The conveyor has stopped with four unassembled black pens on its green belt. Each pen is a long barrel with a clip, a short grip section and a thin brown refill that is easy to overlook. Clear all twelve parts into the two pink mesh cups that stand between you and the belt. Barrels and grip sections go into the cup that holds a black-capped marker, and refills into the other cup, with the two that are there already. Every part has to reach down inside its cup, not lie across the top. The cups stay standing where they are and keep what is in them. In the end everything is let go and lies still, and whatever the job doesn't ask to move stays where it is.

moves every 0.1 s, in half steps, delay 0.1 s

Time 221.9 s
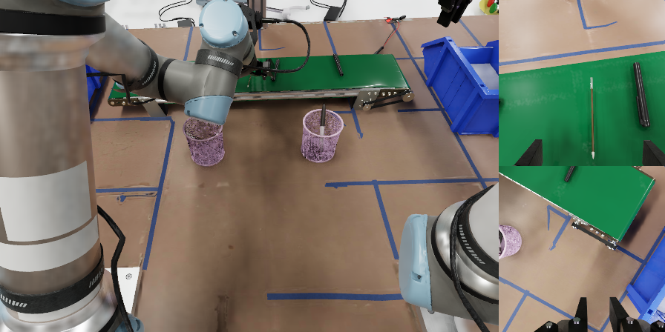C551 R593583402498600504586500552023 L496629428510577563599500484089

hold
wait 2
L502502502500500500460
L502504504500500500460
L504506504500500500460
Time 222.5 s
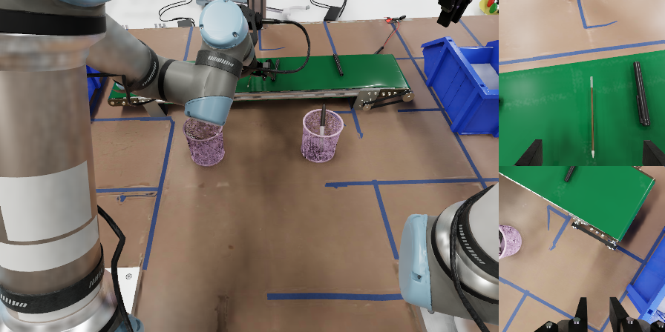C551 R593583402498600504586500552023 L496629428510577563599500484089

L504506506
L504504506500500500460
L504506506500500500460
L504506506500500500468
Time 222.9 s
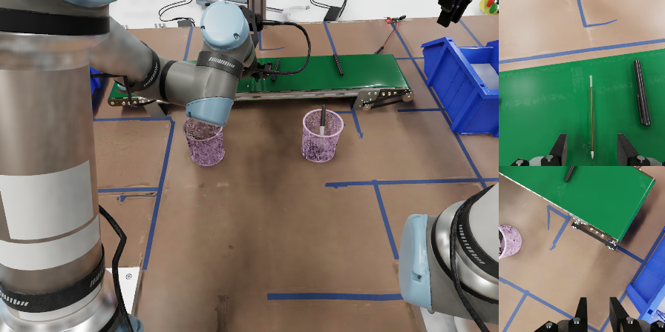C551 R593583402498600504586500552023 L496630428510577563599500484048

L504506506500500500468
L504510508502500500482
L504512510
L504510510
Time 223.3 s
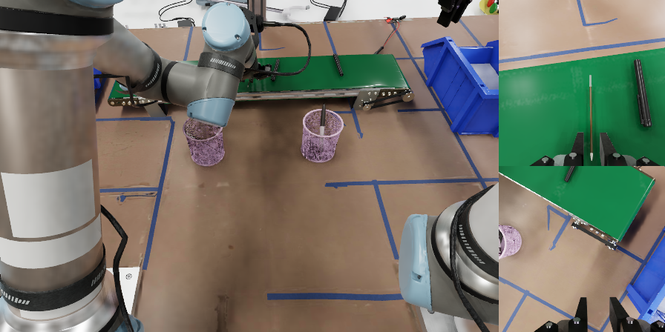C551 R593583402498600504586500552023 L496631429510577563599500484016

L504512510
L502512512
L502510510
L502508508
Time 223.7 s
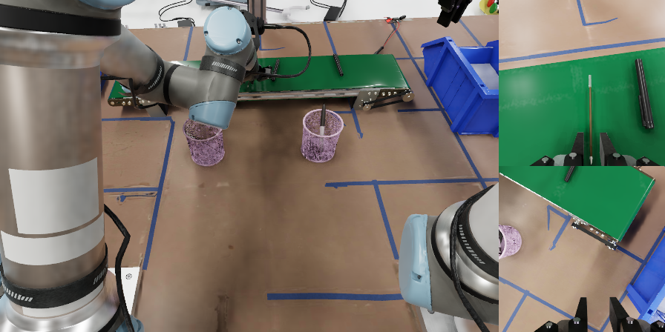C551 R593583402498600504586500552023 L497633430510577563599500484016

L500508506
L500506504
L500506504
L500506502
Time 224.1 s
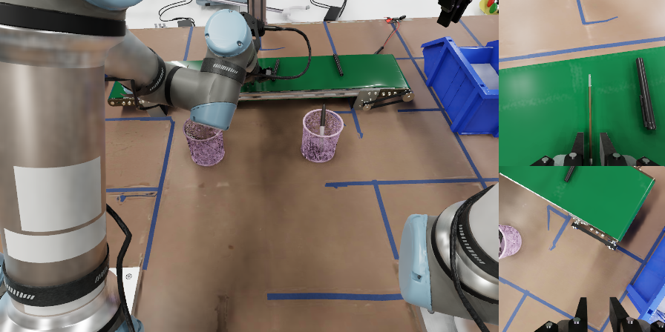C551 R593583402498600504586500552023 L497634430510577563599500484016

L500506502
L500506502
L500508502
L498510500
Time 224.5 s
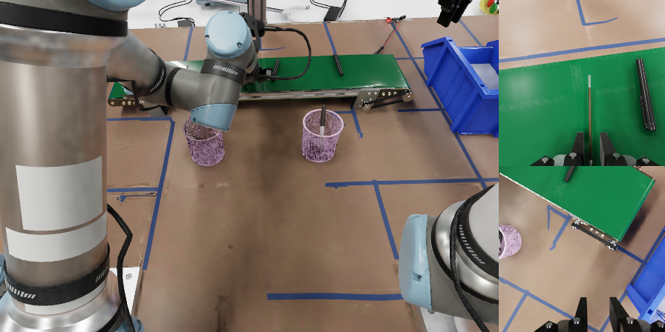C551 R593583402498600504586500552023 L497634431510576564599500484016

L500500500
hold
hold
hold
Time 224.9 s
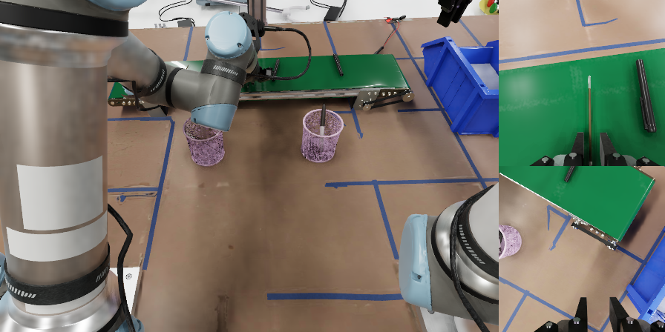C551 R593583402498600504586500552023 L497634431510576564599500484016

L500502500
hold
L500502500500500500484
L500502500500500500484
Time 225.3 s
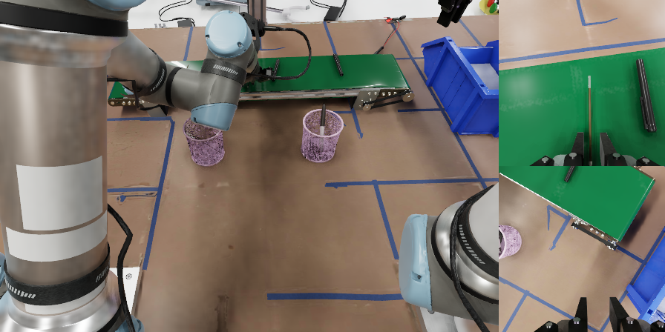C551 R593583402498600504586500552023 L497634431510576564599500484016

L500502500500500500484
hold
L500486500
L500472500
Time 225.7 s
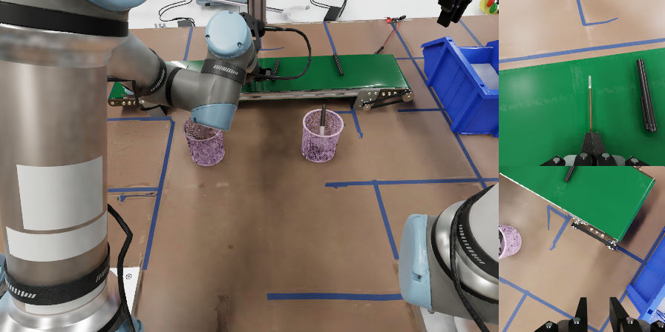C551 R593583402498600504586500552023 L497634431510576564599500484001

L490446486490514506500
L482420474482528512500
L459406444476540520499
L439398421472548524499
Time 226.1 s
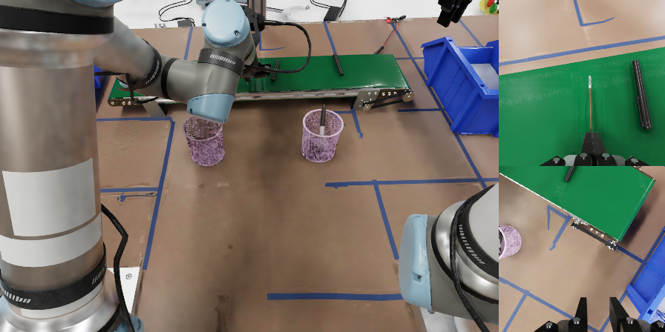C551 R593583402498600504586500552023 L496630429511579561598502479001

L427400403470552526499
L421404393468552526499
L421410393468554528499
L423416395468554528499
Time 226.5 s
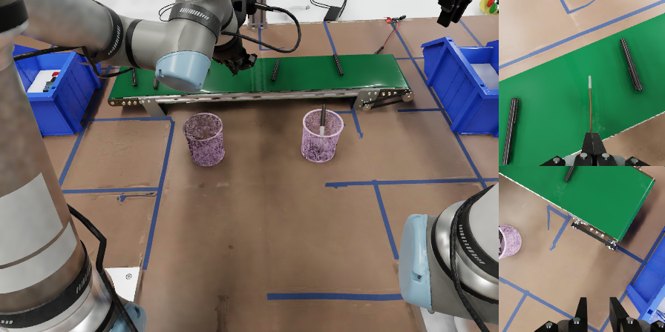C551 R593583402498600504586500552023 L488618419513587548591509459001

L441438421476542520499
L461456446484528514499
L478472470492516506499
L490484486496508504499
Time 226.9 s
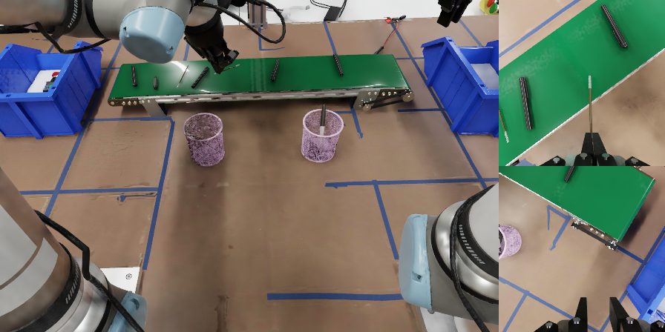C551 R593583402498600504586500552023 L481610409512593535581511442001

L494490494
L498492498
L498494502
L500496502
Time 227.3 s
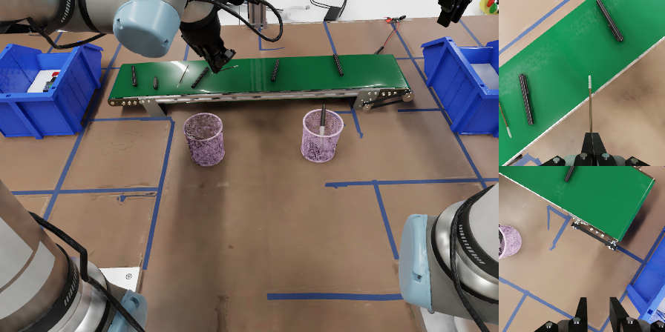C551 R593583402498600504586500552023 L480609407512593534579512440001

hold
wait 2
L496504496498502502499
L486508486492512510499
L472514468484526520499
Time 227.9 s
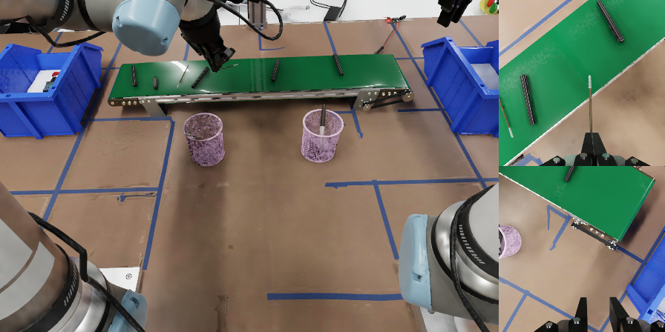C551 R593583402498600504586500552023 L480609407512593534579512439001

L455520446474544530499
L439520427466558538499
L429518409458570540499
L423512399452576540499
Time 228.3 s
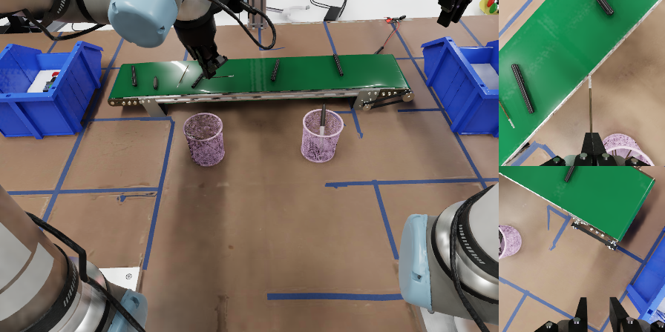C551 R593583402498600504586500552023 L475611402506597524567514427001

L423504397452576536499
L431498405454570530499
L447496422464554522499
L464496448474536514499
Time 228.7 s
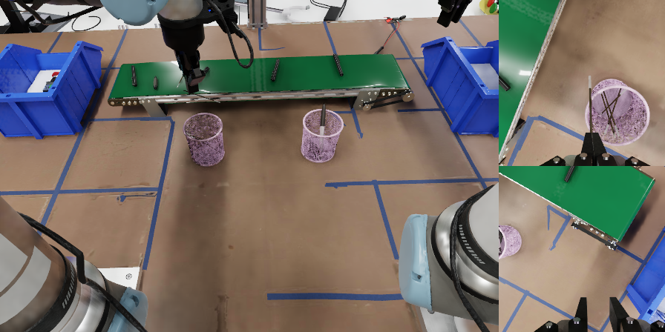C551 R593583402498600504586500552023 L466612390494600505540507408001

L480498468484522508499
L490498482492512504499
L494500492496506502499
L498500496
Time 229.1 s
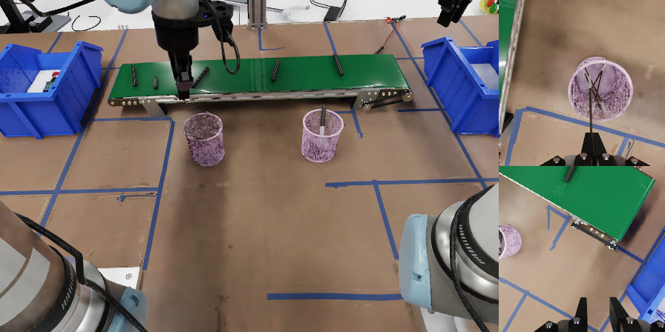C551 R593583402498600504586500552023 L463611386490599498528501404001

hold
hold
hold
L502512500498500506499
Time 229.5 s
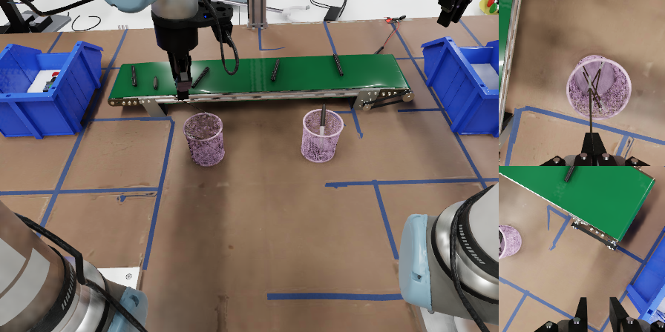C551 R593583402498600504586500552023 L463611385489599497527500404001

L504524500496500510499
L508534500494500516499
L508536500494500516499
L510538502494500518499
L512542502494500520499
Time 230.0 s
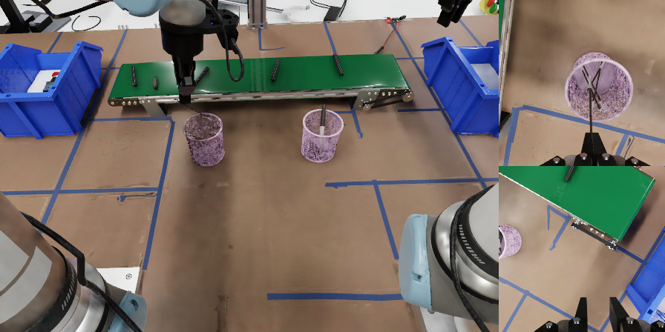C551 R593583402498600504586500552023 L463614385484599495527500404001

L512544502494500522499
L512542502494500520499
L512544504496498520499
L512544504496498518499
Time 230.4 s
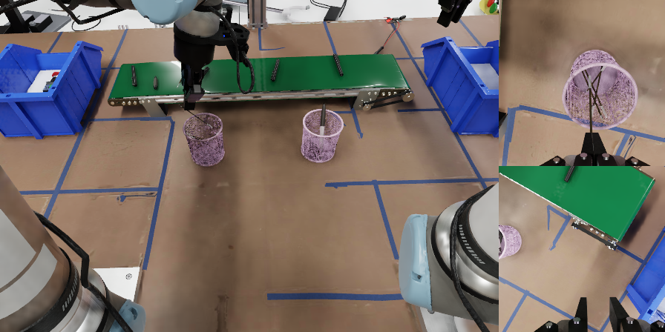C551 R593583402498600504586500552023 L465619385476597493527500404001

L512546504496498516499
L510542502496500514499
L508544502496500510499
L506546500498500506499
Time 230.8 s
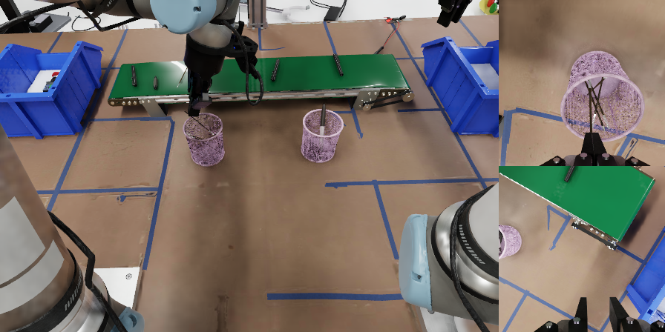C551 R593583402498600504586500552023 L466624386469595491527500404001

L504544500
L502534500500500502514
L500526498500500502507
L500514498500500502507
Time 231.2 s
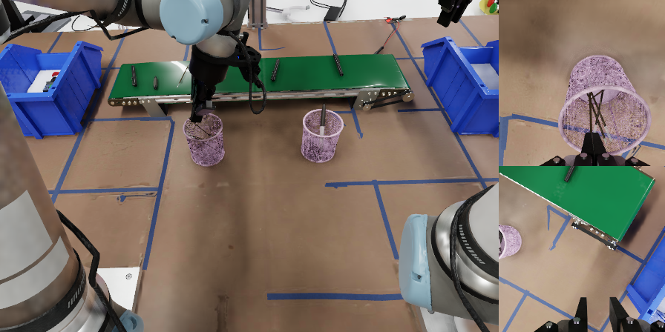C551 R593583402498600504586500552023 L466629386467594491527500404001

L500508498500500500507
L500480498500500500495
L500454498
L498442506508488492509
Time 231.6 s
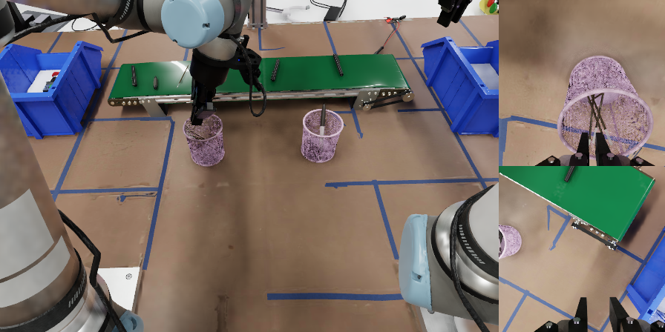C551 R593583402498600504586500552023 L466629386467594491527500404008

L496432518518476484509
L490438534528466476509
L484442548534458470509
L481450554536456466500
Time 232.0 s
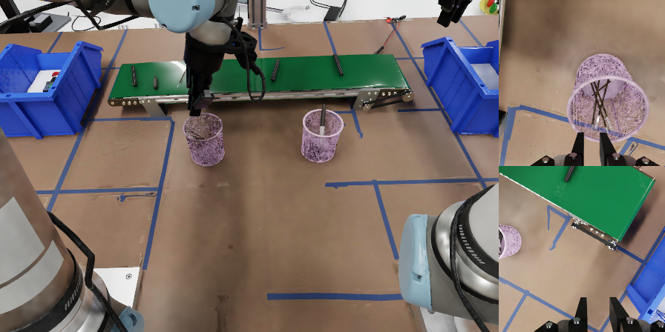C551 R593583402498600504586500552023 L466622388473596494535504406016

L481454558538454466500
L484466544528464474500
L488476530520476482500
L494486518512486490500
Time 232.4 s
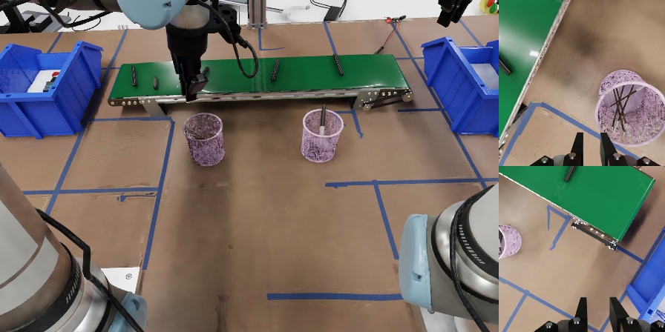C551 R593583402498600504586500552023 L464617394486599504551511415017

L496492510506492494500
L498496504
hold
hold
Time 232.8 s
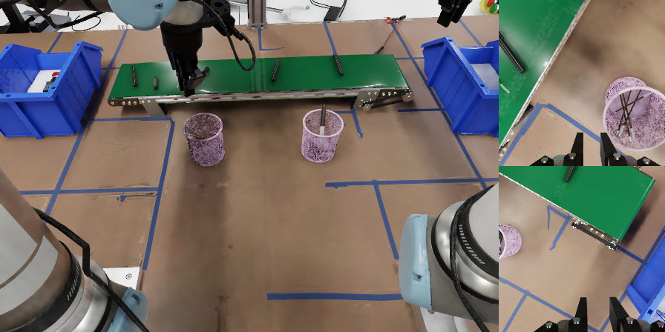C551 R593583402498600504586500552023 L463615396489599507556512418017

hold
L500502504
L500510514504494498500
L498520530510488494500
L496532550518478488500
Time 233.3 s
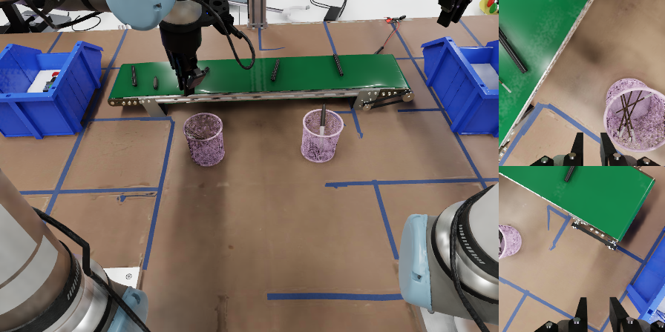C551 R593583402498600504586500552023 L463615396489599508557513419017

L495544566524470482500
L491550582530462478500
L485554594534456472500
L479554600538450468500
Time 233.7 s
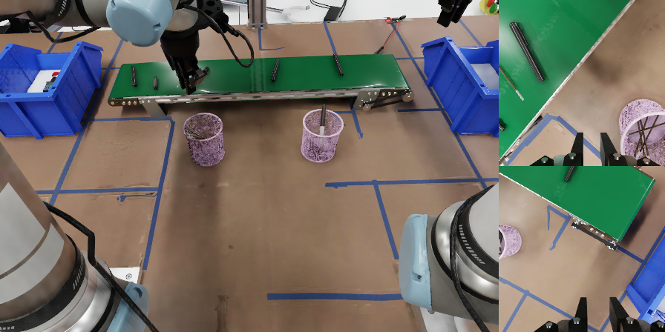C551 R593583402498600504586500552023 L462620405496598518569516429017

L473552602542448466500
L467546600544446462500
L463540592544446462500
L459530584544448460500
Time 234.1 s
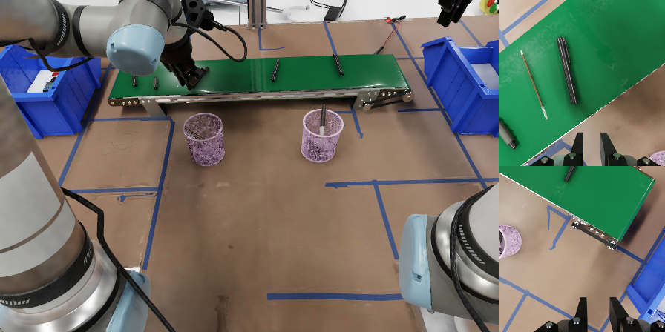C551 R593583402498600504586500552023 L459626416503594533583516447017

L457522572542452462500
L457514560540456464500
L458508548536462466500
L464504538530468470500
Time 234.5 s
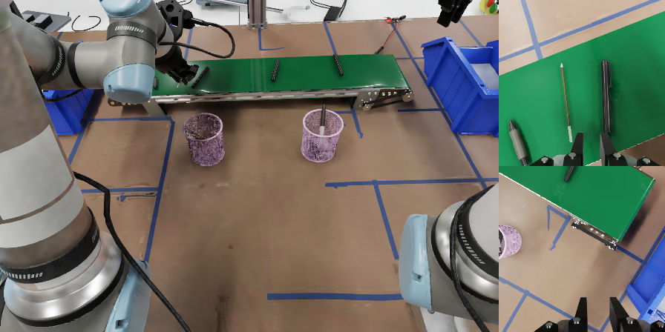C551 R593583402498600504586500552023 L454629427510584553595508470017

L470502528524474476500
L478500518518482482500
L486502510512488490500
L492502506506494494500
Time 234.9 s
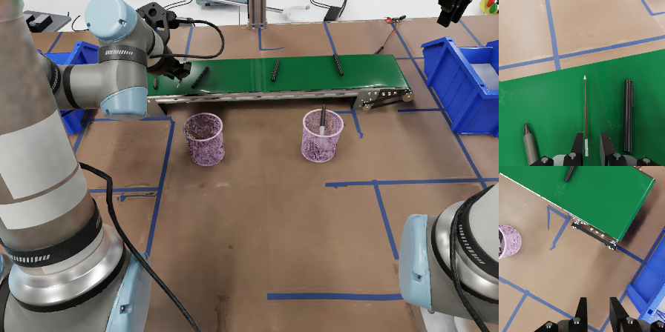C551 R593583402498600504586500552023 L450628430512578561598501479017

L496504502
L498504502
L500504500
hold
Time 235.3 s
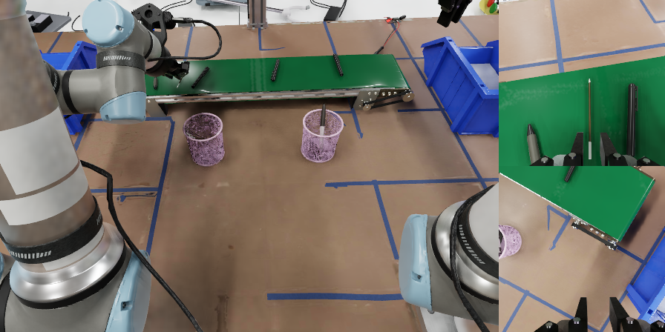C551 R593583402498600504586500552023 L450628430512577563598500481017

hold
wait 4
L500506504
L500512506500502500500
L500512508
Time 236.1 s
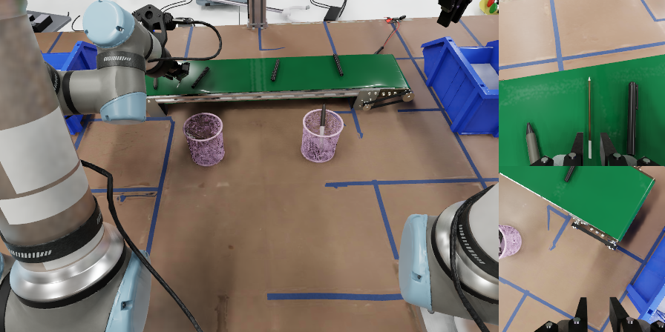C551 R593583402498600504586500552023 L450629430512577563598500481017

L500514510
L500516510
L500514510
L500514510
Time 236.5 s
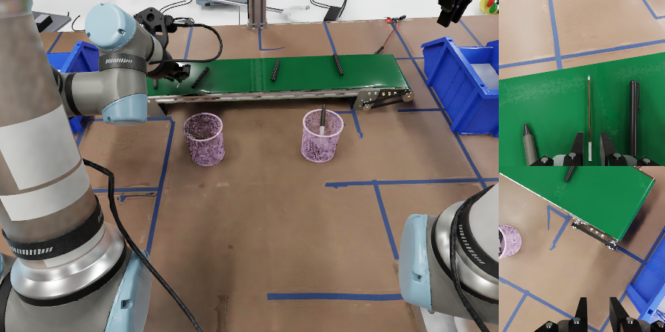C551 R593583402498600504586500552023 L450631431513577562598500481017

L500514510
L500512510
L500510508
L500508506
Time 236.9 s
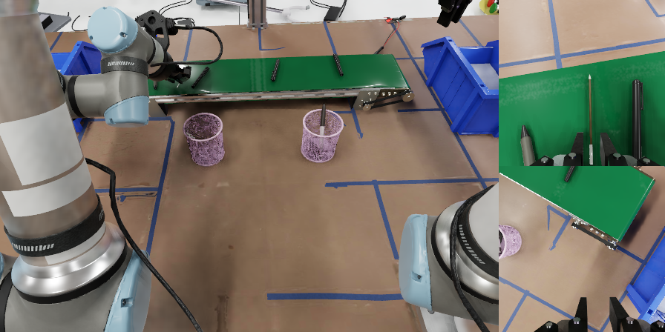C551 R593583402498600504586500552023 L450633432513577562598500481017

L500508504
L500506502
L500506502
L500504502
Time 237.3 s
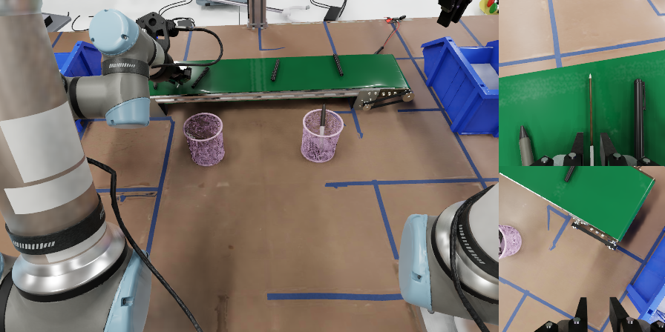C551 R593583402498600504586500552023 L450634432513577563598500481017

L500504500
L500504500
L500506500
L500506500
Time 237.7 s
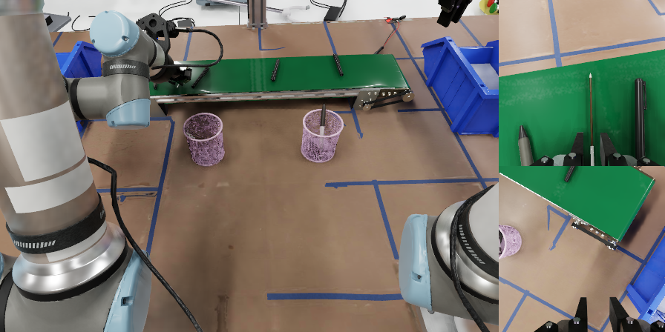C551 R593583402498600504586500552023 L450635432513577563598500481017

L500506500
L500508500
L500510498
L500510498
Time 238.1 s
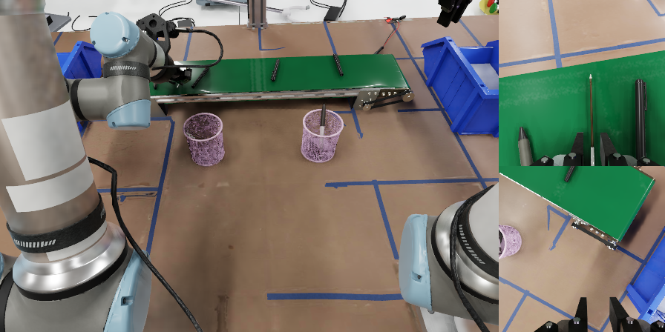C551 R593583402498600504586500552023 L450635433513576563598500481017

L500500500
L500500500500500500500
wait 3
L500502500
L500502500500500500483
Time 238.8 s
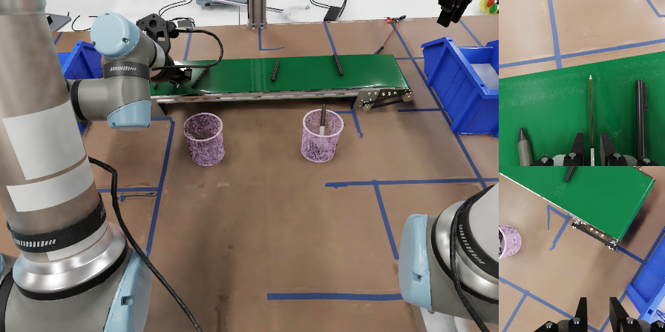C551 R593583402498600504586500552023 L450635433513576564598500481017

L500502500500500500483
L500502500500500500483
hold
L498488498
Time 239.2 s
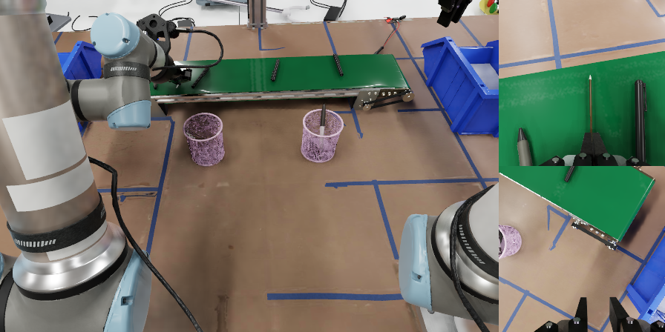C551 R593583402498600504586500552023 L450635433513576564598500480001

L498472500498500500500
L504452486492514508500
L508430476486528514500
L518420448482540522499
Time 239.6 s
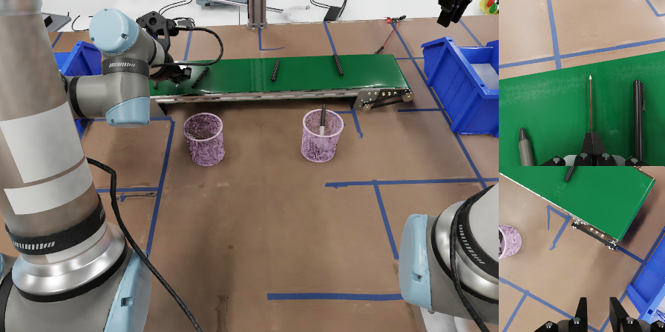C551 R593583402498600504586500552023 L450633432513577562598501479001

L525416422478550526499
L531416404478554528499
L535418394476556528499
L535420392476558528499
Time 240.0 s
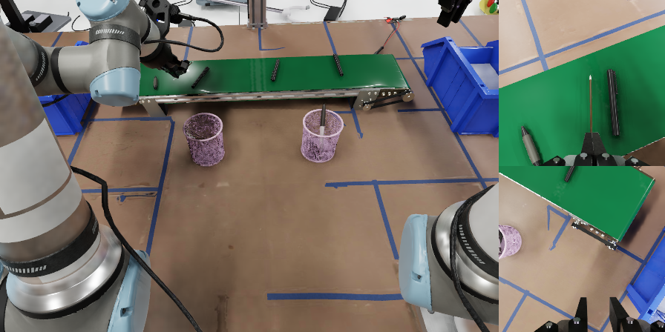C551 R593583402498600504586500552023 L453623424515584552592508461001

L535424394476558528499
L531428398476558528499
L531432402476558528499
L523448426482544522499
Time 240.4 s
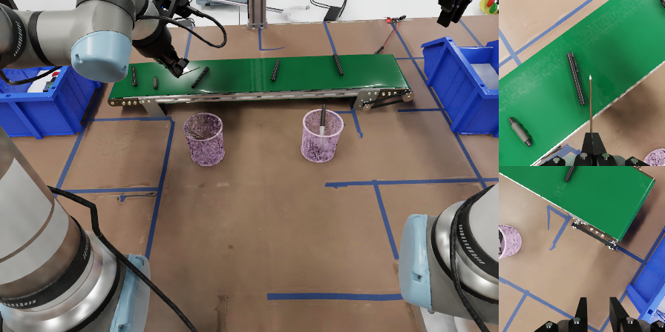C551 R593583402498600504586500552023 L457615412516591539578513439001

L516464450488530514499
L508478472494516508499
L504486488498508504499
L502492494
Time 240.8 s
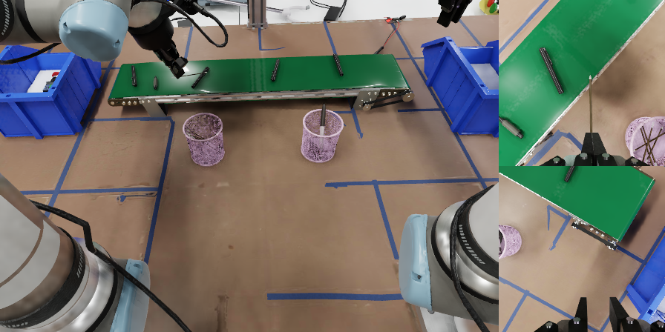C551 R593583402498600504586500552023 L459610404514594531567514427001

L500494498
L500496500
hold
hold
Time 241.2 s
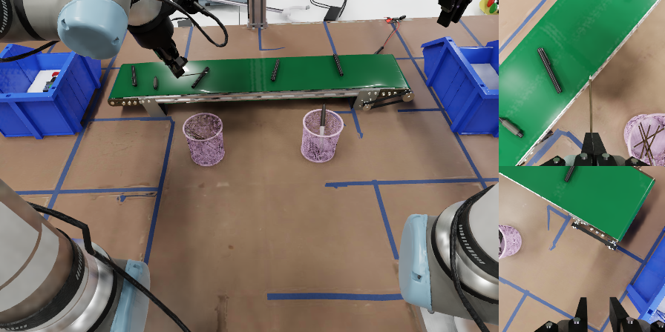C551 R593583402498600504586500552023 L459609404514594531566514426001

hold
L502502498498504502499
L508508486492518512499
L514514468484536522499
L520520448474558534499
L523522430464576544499
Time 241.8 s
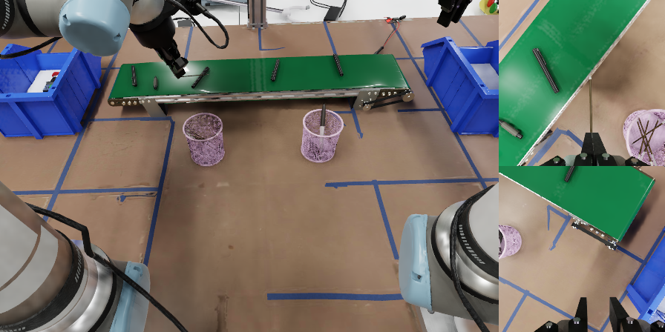C551 R593583402498600504586500552023 L460610402512595528560515422001

L523518418458590548499
L521512414456594548499
L515504420460588542499
L511500436468570532499
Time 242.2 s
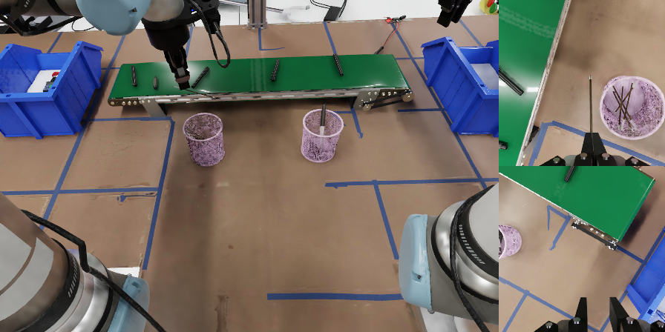C551 R593583402498600504586500552023 L463612392498600508523509403001

L506498456478548522499
L504500474486528512499
L502500486492514506499
L500502494496508504499
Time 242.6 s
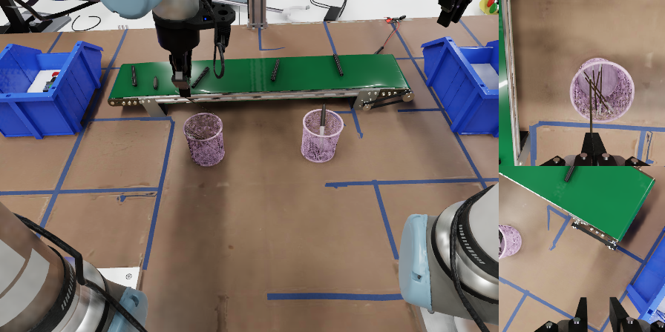C551 R593583402498600504586500552023 L464611388491600501504502400001

L500502496
hold
hold
hold
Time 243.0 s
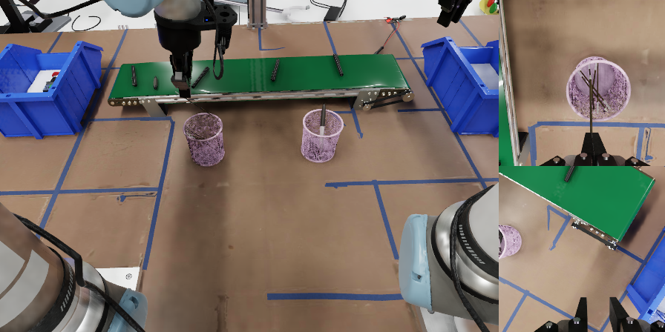C551 R593583402498600504586500552023 L464611387489599500501501400001

hold
L504512500498498504499
L506524500498498510499
L510534500500498516499
L510534500500498518499
L512536502500500520499
